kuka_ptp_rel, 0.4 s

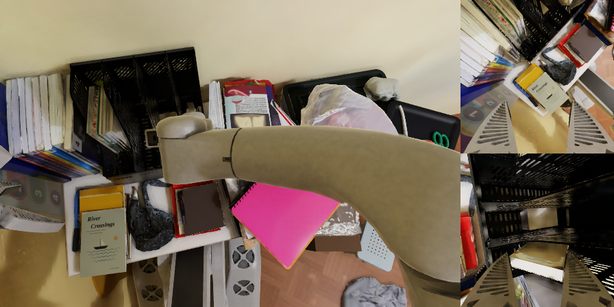R joints 41 -21 -122 -105 69 -55 6, 584 -34 143, 42 5 -90, 90 4 43, 107. L joints -99 -16 -167 -125 -134 17 -49, 365 264 303, 2 -7 -100, -62 -79 4, 119. Camera 298 -104 832, 30 -5 -95, -4 -100 3

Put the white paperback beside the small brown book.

R: PTP_REL {A1 -1.47, A2 0.91, A3 -0.64, A4 2.51, A5 -1.39, A6 1.43, A7 0.74}
R: GRIP(66.8)
